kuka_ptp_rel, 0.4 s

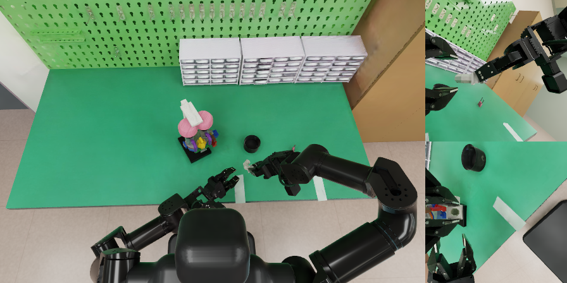R joints -127 -55 148 -118 72 -27 -3, 416 -176 218, 24 48 -84, -70 69 19, 22. L joints -10 32 -57 -112 -33 7 3, 397 -95 201, 62 -78 -2, -42 -31 -85, 46. Camera 28 -7 1248, 45 0 -89, 0 -100 0

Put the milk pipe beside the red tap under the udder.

R: PTP_REL {A1 -0.98, A2 2.58, A3 -0.98, A4 -1.52, A5 -0.81, A6 -1.10, A7 2.71}
R: GRIP(9.1)
L: GRIP(45.2)
